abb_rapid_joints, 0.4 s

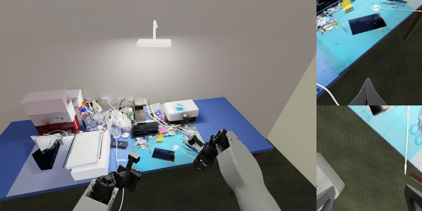R joints -17 -10 13 93 66 -53 93, 607 -128 152, 20 28 -94, 80 -60 0, 89. L joints -6 22 -10 -111 7 49 22, 545 162 149, 65 -40 -65, -52 -85 0, 0. Torso joints -240. Base. Camera 155 60 807, 81 2 -59, 2 -100 -1
T_ROB_R: MoveAbsJ [-17.2,-10.3,12.6,93.1,66.3,-52.6,93.2], vmax, fine, tool0;
T_ROB_R: g_MoveTo 89.2;
T_ROB_L: MoveAbsJ [-5.9,22.5,-10.1,-111.3,6.6,48.7,22.2], vmax, fine, tool0;
T_ROB_L: g_MoveTo 0.0;
Set_torso [-240.3];
Set_base [0.0,0.0,0.0];

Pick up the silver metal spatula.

Set_base [20.3,0.0,0.0];
